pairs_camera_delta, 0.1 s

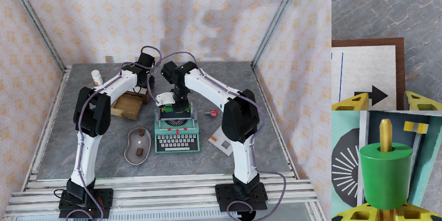R 52 -11 898, -6 50 87, -18 -86 48, 9. L -97 -142 1008, 6 -3 100, 96 27 -5, 26. Camera 866, 1 -56 -83

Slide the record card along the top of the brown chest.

R: position x=-2 y=+0 z=+2 rotation rx=-0.2 ry=-0.1 rz=-0.3 grip=-9 | L: grip=-1
